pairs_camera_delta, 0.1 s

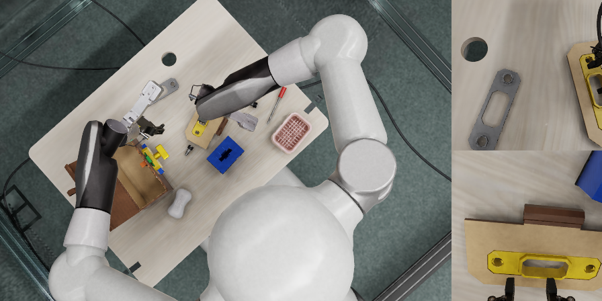R -62 -124 1378, -11 3 99, -38 92 -7, 33. L -226 -92 1326, 25 -26 93, 80 60 -5, 69. Camera 1421, 0 -6 -100

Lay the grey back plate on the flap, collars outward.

R: position x=-28 y=-26 z=-3 rotation rx=+1.4 ry=-3.2 rz=-1.8 grip=-1 | L: position x=+0 y=+0 z=+0 grip=+1
